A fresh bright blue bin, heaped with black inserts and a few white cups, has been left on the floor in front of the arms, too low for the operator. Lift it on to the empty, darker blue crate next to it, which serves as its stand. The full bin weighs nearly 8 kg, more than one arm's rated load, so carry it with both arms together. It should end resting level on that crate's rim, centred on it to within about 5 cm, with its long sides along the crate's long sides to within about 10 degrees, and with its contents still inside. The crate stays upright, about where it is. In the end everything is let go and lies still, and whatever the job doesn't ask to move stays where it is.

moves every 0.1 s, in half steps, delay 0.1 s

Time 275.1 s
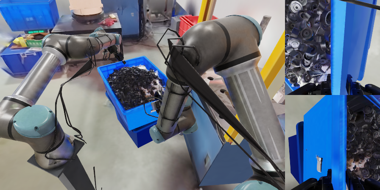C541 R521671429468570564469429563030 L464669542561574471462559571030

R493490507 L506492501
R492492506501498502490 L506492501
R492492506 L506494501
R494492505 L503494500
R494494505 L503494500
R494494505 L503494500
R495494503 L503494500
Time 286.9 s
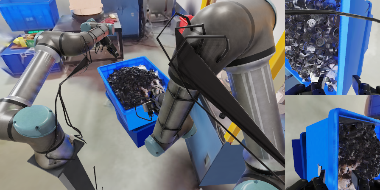C541 R513657414475570567468429563054 L451654543561574471462559571056

done
